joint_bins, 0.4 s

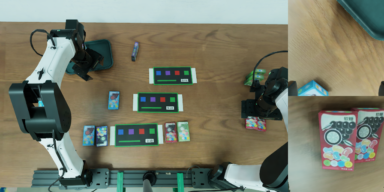R joints -26 92 60 -55 16 -19, 233 -420 93, -7 -28 -96, -14 -95 28, 80. L joints 1 121 99 -64 12 -52, 427 230 99, 9 -18 -98, 81 -56 18, 69. Camera 65 32 799, 33 -1 -94, 0 -100 1

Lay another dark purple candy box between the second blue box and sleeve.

128 128 128 128 128 128 225 132 140 152 134 110 181 171
